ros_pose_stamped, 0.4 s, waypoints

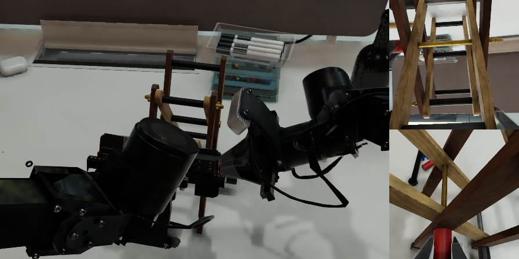R 442 -53 103, 5 87 -48, 99 -9 -6, 16. L 398 19 174, 88 -8 -47, 9 100 1, 80. Camera -28 -56 625, 72 7 -69, 10 -100 0
right_pose: {position: {x: 0.4422, y: -0.0533, z: 0.1030}, orientation: {x: -0.646, y: -0.569, z: -0.355, w: 0.363}}
right_gripper: {position: 0.0158}
left_pose: {position: {x: 0.3979, y: 0.0190, z: 0.1741}, orientation: {x: 0.041, y: 0.856, z: -0.021, w: 0.514}}
left_gripper: {position: 0.0798}

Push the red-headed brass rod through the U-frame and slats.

right_pose: {position: {x: 0.4422, y: -0.0534, z: 0.1029}, orientation: {x: -0.646, y: -0.569, z: -0.355, w: 0.363}}
right_gripper: {position: 0.0000}
left_pose: {position: {x: 0.3968, y: 0.0163, z: 0.1743}, orientation: {x: 0.046, y: 0.855, z: -0.026, w: 0.515}}
left_gripper: {position: 0.0878}
